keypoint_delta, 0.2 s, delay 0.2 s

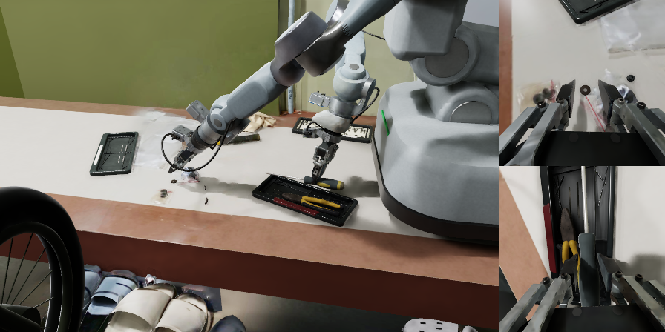R 190 693 1101, -26 96 -13, 50 25 83, 30. L -233 704 1186, -60 75 28, 42 0 91, 33. Camera 754, 0 51 86, 100 0 0

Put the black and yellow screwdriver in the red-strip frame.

R503515495514508526485493476 L500500500498500496502499504
